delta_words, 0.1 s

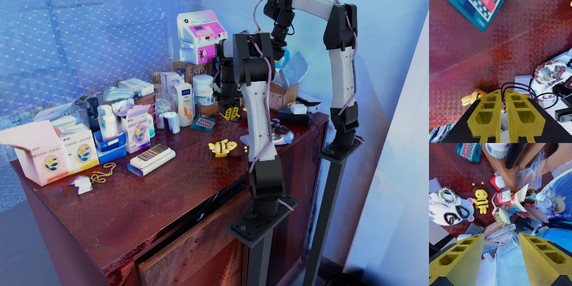R 222 327 1260, -29 95 10, -15 -15 98, 55. L 52 472 1008, 1 100 -2, 91 0 42, 5. Camera 564, 0 50 87, 100 0 0

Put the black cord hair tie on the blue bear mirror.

R up 8 tipnear 4 cw 7 tipleft 4 open 1 L right 31 up 5 away 13 tipaway 1 cw 9 close 5
